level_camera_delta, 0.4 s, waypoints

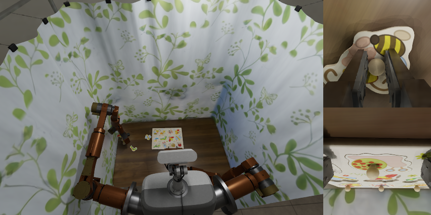R 75 1274 535, -2 71 71, -100 0 -3, 66. L -364 1264 606, 1 100 0, 60 -1 -80, 11. Camera 1298, -2 78 62, 100 2 0

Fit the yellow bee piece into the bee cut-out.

R500502497498501500499 L502440504500502501489
